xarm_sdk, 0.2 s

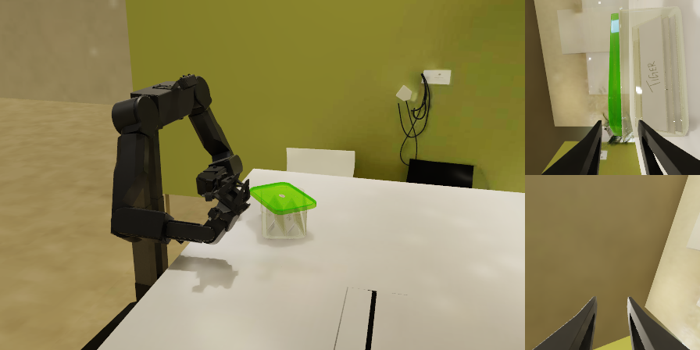R 446 -350 275, 45 -12 88, 88 -12 -47, 30. L 318 -28 101, 99 -14 6, 6 3 -100, 36. Camera 992 -1666 807, -32 88 -34, 94 34 0
right.set_servo_cartesian([445.8, -349.5, 274.5, -27.8, 2.9, -99.0])
right.set_gripper_position(257)
left.set_servo_cartesian([317.5, -28.5, 101.1, -86.7, 2.4, -98.0])
left.set_gripper_position(306)

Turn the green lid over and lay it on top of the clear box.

right.set_gripper_position(255)
left.set_servo_cartesian([304.8, -24.0, 106.0, -86.0, 1.8, -97.9])
left.set_gripper_position(315)
